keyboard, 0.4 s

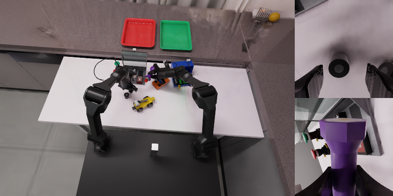R 43 878 629, -80 52 30, 43 84 -32, 30. L -108 915 526, 5 100 4, 86 -2 -50, 55. Camera 995, 2 89 46, 100 -2 0

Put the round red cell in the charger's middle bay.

R> x30 L> d63 r57 w25 i6 q5 l15
